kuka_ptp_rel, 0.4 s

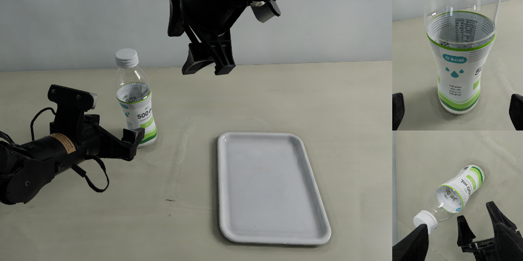R joints 39 106 -102 7 60 102, 363 5 270, 37 39 -84, -82 -30 -49, 63. L joints -22 102 -27 1 -42 -3, 366 142 105, 82 -36 -44, -40 -92 1, 100. Camera -13 0 470, 71 -2 -71, -4 -100 0

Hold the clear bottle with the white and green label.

R: PTP_REL {A1 0.19, A2 0.17, A3 -0.48, A4 0.15, A5 0.32, A6 0.09}
R: GRIP(61.7)
L: PTP_REL {A1 -0.07, A2 0.05, A3 -0.10, A4 -0.07, A5 -0.01, A6 0.05}
